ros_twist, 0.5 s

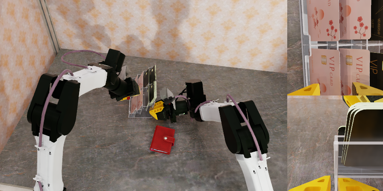R 435 72 45, -16 97 -19, 99 16 1, 7. L 478 161 77, 41 -37 -83, 15 -87 46, 31. Camera -193 -1 868, 64 11 -76, 17 -99 0

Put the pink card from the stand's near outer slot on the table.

right_twist: {linear: {x: 0.001, y: 0.000, z: 0.002}, angular: {x: 0.00, y: 0.02, z: 0.01}}
right_gripper: {position: 0.001}
left_twist: {linear: {x: -0.002, y: 0.000, z: 0.000}, angular: {x: 0.00, y: 0.00, z: 0.00}}
left_gripper: {position: 0.031}
